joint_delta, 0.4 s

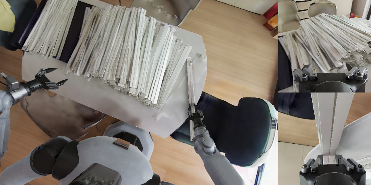R joints -155 -3 76 116 -106 -10 -17, 448 -316 25, 77 28 -57, -35 94 -1, 33. L joints 134 -52 -110 -122 -52 33 49, 300 454 235, 75 -31 -58, -38 -93 1, 90. Camera 215 -31 1001, 18 7 -98, 37 -93 0

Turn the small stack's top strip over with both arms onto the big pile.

R524539520529498553513486 L518524491502468503470500
